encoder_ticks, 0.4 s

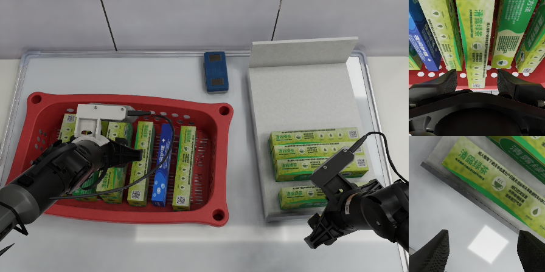R joints 25 65 -32 -3 46 -14, 193 -235 122, 21 8 -97, 59 -80 6, 62. L joints -24 87 -50 23 30 -37, 340 183 134, 52 -6 -85, 10 99 0, 54. Camera 7 0 868, 43 -1 -90, -3 -100 0
2329,2791,1688,2012,2576,1886,62,1769,3035,1481,2308,2386,1623,54

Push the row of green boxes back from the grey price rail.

2358,2760,1759,1925,2501,2211,65,1769,3035,1481,2308,2386,1623,55
